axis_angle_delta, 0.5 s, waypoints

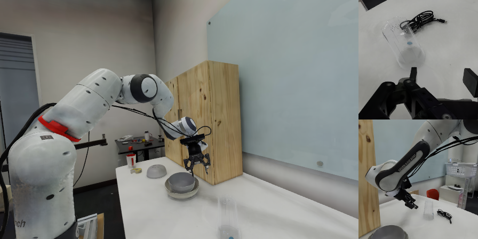R 546 112 185, -27 -70 -66, -82 53 -21, 66. Camera 153 -476 498, 45 89 -5, 89 -45 -6

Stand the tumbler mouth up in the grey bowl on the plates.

position: 1.6 -8.3 -0.6; rotation: -0.40 0.71 0.58 18.7; gripper: 8.0
